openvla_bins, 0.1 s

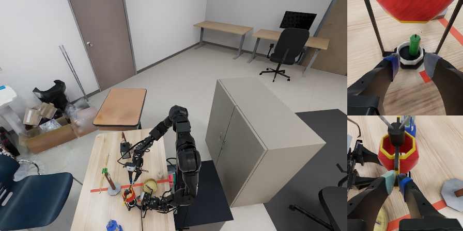R -256 418 993, -18 94 -29, -98 -14 17, 6. L -236 542 1014, -93 10 35, 21 -65 73, 31. Camera 1116, 0 -75 -66

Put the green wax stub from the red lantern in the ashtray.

128 128 128 128 128 128 0 121 128 130 127 128 128 81
